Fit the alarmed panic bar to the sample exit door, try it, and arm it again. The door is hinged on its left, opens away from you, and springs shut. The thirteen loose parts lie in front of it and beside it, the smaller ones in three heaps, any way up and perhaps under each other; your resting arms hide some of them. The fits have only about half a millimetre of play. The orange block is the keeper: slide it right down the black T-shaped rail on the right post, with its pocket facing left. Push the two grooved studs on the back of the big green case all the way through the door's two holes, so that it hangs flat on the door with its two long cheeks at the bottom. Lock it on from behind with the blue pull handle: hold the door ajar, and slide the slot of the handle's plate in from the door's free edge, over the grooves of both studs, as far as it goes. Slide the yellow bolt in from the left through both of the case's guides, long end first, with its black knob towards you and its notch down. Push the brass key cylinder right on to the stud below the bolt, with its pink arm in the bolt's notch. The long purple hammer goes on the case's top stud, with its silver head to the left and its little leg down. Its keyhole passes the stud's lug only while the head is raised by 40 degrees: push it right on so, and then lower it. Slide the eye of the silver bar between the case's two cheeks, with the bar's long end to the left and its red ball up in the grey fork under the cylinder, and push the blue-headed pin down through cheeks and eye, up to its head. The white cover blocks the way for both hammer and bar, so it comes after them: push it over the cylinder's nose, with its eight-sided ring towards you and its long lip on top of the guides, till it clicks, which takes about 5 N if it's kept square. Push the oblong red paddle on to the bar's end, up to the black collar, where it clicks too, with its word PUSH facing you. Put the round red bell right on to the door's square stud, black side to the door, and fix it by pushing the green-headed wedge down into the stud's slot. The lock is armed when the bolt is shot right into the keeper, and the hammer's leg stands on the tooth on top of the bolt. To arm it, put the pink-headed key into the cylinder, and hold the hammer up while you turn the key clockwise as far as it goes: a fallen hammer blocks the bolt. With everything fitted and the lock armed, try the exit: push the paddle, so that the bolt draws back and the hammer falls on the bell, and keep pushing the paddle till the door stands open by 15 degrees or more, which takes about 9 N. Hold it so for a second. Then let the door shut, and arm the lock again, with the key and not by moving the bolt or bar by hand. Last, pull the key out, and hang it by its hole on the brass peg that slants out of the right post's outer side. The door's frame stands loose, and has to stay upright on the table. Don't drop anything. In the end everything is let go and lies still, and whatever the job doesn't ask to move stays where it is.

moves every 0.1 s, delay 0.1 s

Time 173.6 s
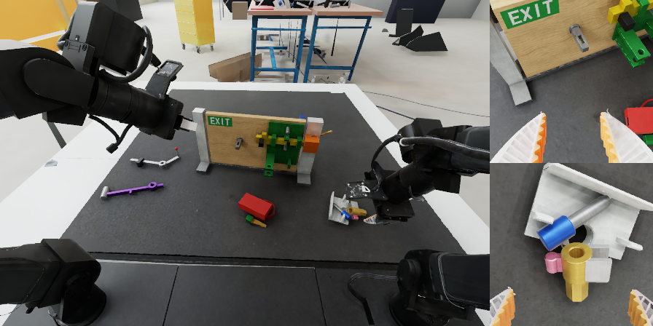C541 R574607335487593533501467594064 L473558351541563566584501446029

R498511519506500500500
R498510518506500500500
R498511517506500500500
R498510514505500500500
R498509512504500500500
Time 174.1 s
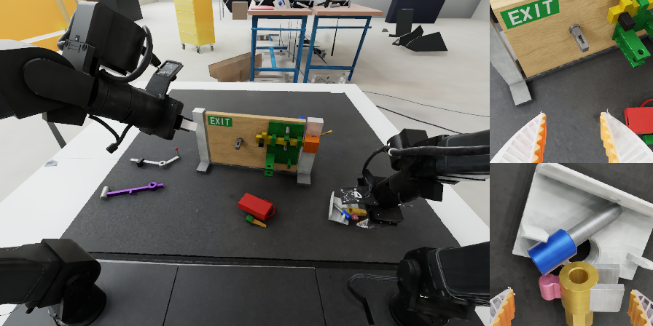C541 R573614337486593533501467594064 L473558351541563566584501446029

R498506510503499500500
R498504507502499500500
R498501506
R499499506503500499500
R499498506503500499500
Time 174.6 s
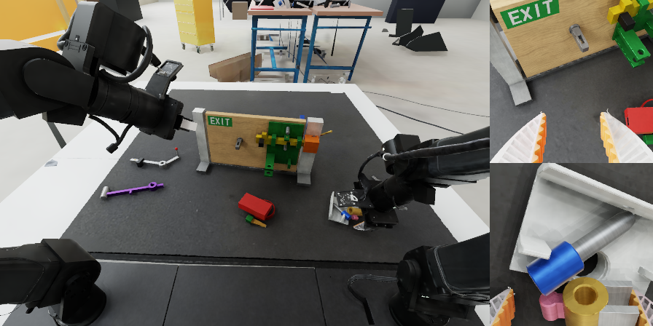C541 R572618338485594531501468595064 L473558351541563566584501446029

R500498506503500499500
R500498506503500500500
R500498506503500500500
R500498505
R500498504
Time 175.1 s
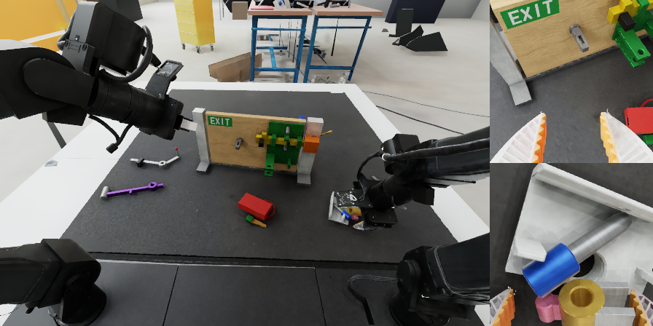C541 R572617338486593533501467594064 L473558351541563566584501446029

R500499502
hold
hold
hold
hold
R499500500500499500466
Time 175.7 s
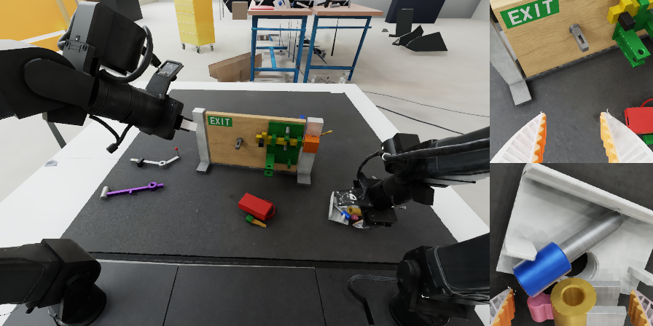C541 R572617339486593534501466594064 L473558351541563566584501446029

R499500500500499500466
R499500500500500500482
R499500500500500500485
R499500500500500500485
R499500500500500500485
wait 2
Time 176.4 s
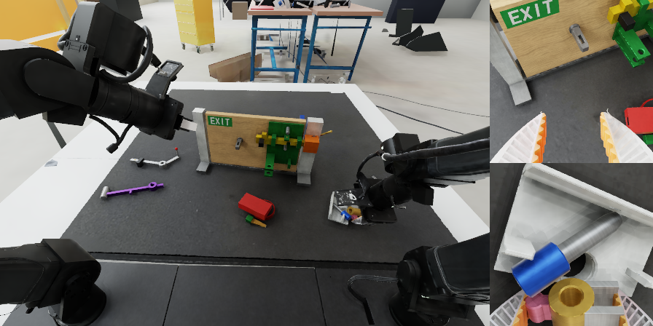C541 R572617339486593534501466594046 L473558351541563566584501446029

hold
hold
R500499493497500501490 L506490505505494492512
R500498486494500501490 L511479510510489484512
R500490483493500502490 L523473503516483469507
R500481480493500502490 L531472493519480458500
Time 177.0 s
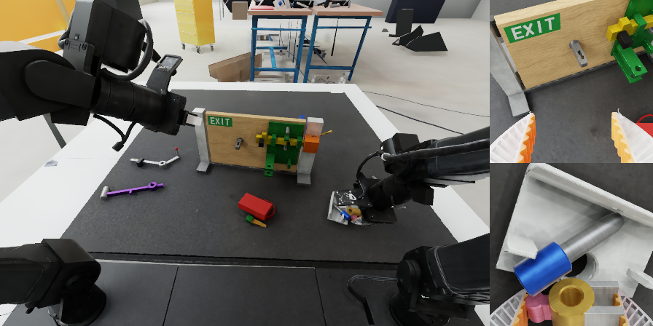C541 R571617337486594532501468595046 L477554352544554572587495451041

R500470490496503504490 L536479480518481452500
R500460503501506505490 L535479478516481449500
R491457519503515513490 L530487478512484456500
R481458528504524521490 L525493480509486463500
R466457533500532531490 L518501485506489474500
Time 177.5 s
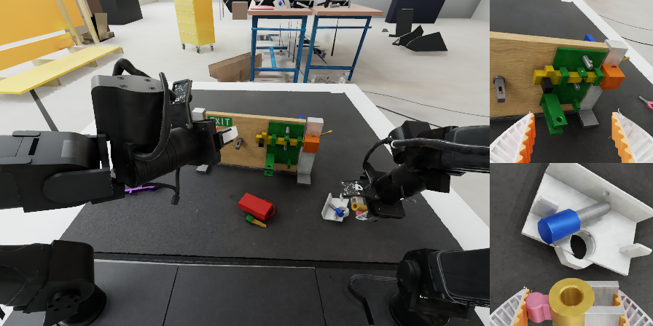C541 R571608337483593532510469595046 L494555340554522581582467454041

R454454538497537539490 L514509487503492483500
R445451537491538544490 L506514491501495492500
R442450535487538546490 L502514493500497498500
R440448531483536546490 L498512496
R439446528480534546490 L497511497
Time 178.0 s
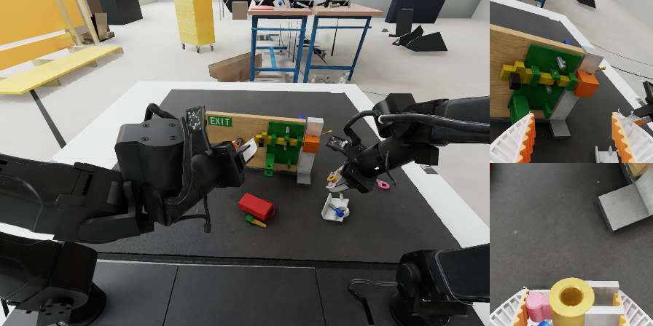C541 R554596347460584536557492582046 L501559335554512584579458455041

R438443525476531545490 L496511498
R437441522473528545490 L495510498
R437439517470525543490 L496511497
R437439512468522541490 L495511497
R441440507468517537490 L496509498
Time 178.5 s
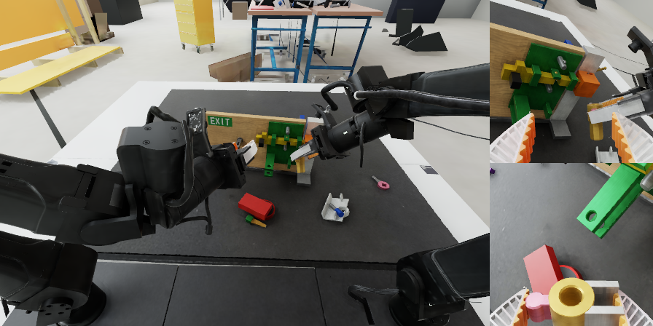C541 R530581352435570528573548549046 L501560335553512584579458456041

R444442505469513533490 L497505499
R454449504475509527490 L499502500
R462455503481505521490
R474464505491502515490
R482469507499500510490
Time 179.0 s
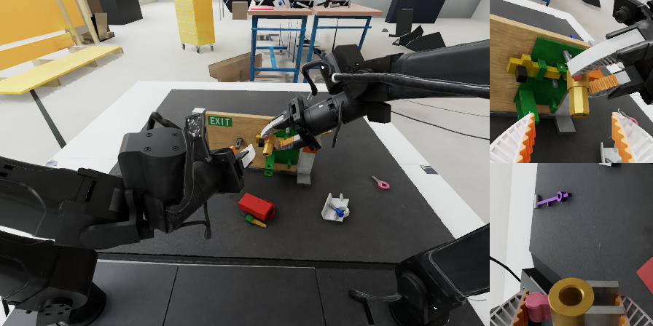C541 R513569350420557516559579514046 L500561335552513585580458457041

R489474509503499508490
R491476510505498506490
R492477510507498506490
R493477510507498506490
R494478509507498506490
